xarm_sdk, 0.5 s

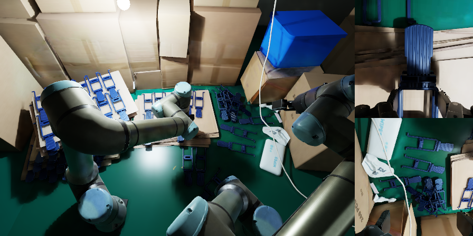R 378 -371 410, 47 4 -88, -1 100 4, 88. L 482 32 72, 4 1 -100, -8 100 0, 55. Camera -108 13 992, 57 4 -82, 9 -100 2
right.set_servo_cartesian([378.1, -371.2, 409.7, 177.6, 28.3, 179.3])
right.set_gripper_position(850)
left.set_servo_cartesian([481.5, 32.3, 71.8, 179.8, 2.2, -175.2])
left.set_gripper_position(537)

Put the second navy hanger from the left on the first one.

left.set_servo_cartesian([480.9, 32.3, 68.3, 179.8, 2.2, -175.2])
left.set_gripper_position(663)
